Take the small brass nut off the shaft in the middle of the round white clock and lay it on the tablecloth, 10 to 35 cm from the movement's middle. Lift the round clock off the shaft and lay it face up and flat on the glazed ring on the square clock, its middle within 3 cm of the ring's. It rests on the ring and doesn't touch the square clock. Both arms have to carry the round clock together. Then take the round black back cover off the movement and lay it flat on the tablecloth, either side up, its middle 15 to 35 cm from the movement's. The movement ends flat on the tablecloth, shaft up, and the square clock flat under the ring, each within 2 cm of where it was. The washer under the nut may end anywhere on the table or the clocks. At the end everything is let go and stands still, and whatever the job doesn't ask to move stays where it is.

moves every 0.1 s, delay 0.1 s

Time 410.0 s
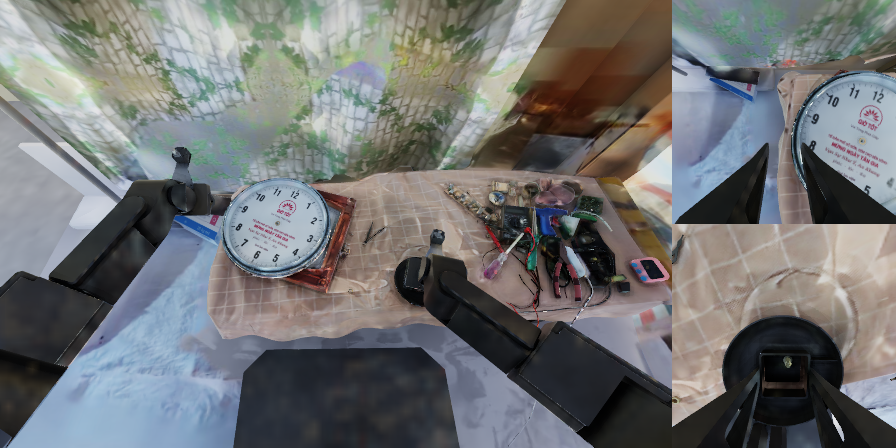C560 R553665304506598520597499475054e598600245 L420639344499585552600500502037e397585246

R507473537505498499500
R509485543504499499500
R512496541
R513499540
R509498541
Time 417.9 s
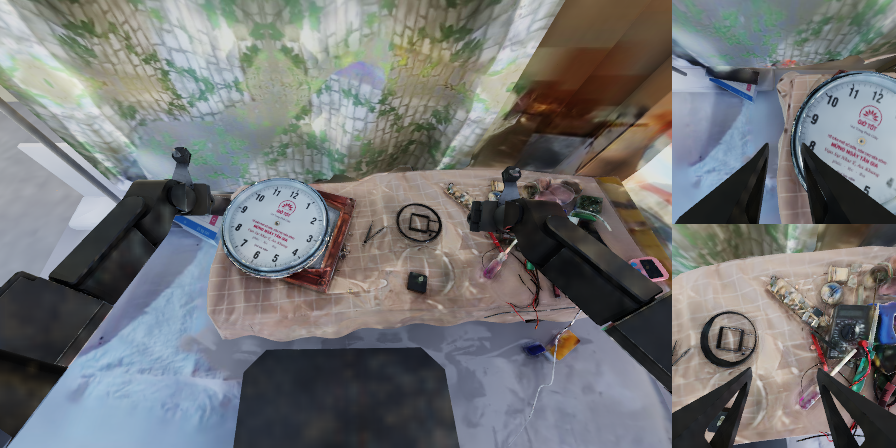C560 R590644335505588548599500490074e620583246 L420639344499585552600500502037e397585246

done
